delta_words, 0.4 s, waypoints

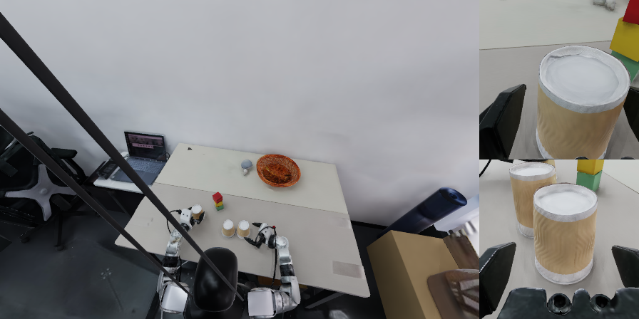R 73 926 395, -83 29 48, 51 2 86, 81. L -208 923 504, 34 26 90, 94 -1 -35, 73. Camera 980, 2 72 70, 100 -2 0

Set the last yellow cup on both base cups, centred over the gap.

R right 35 up 18 near 19 tipaway 2 tipleft 1 open 1 L right 4 down 5 away 6 tipaway 0 close 1
